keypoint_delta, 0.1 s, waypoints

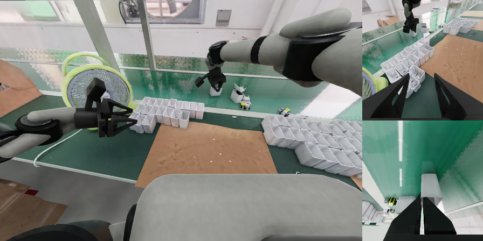R 202 335 568, 34 94 5, -14 0 99, 2. L -165 258 274, 78 40 48, 50 7 -86, 55. Base. Camera 375, 0 71 70, 100 0 0

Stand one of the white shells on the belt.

R500501500503501476496501524 L500500500502500496498499504 B500500500
